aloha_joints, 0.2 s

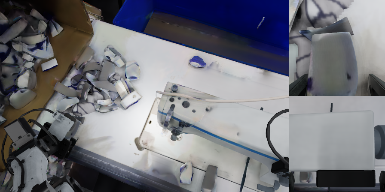R joints -13 77 98 -85 -6 -12, 273 -275 309, 47 0 -89, 1 -100 0, 98. L joints 59 63 18 -25 29 64, 171 356 20, 58 2 -81, -15 -98 -13, 69. Camera 46 27 812, 40 15 -90, 36 -93 0
[1.031, 1.096, 0.321, -0.429, 0.514, 1.123, 0.70, -0.234, 1.339, 1.718, -1.475, -0.112, -0.213, 1.00]

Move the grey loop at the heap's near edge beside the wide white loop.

[1.028, 1.103, 0.319, -0.379, 0.484, 1.113, 0.64, -0.234, 1.339, 1.718, -1.475, -0.112, -0.213, 1.00]
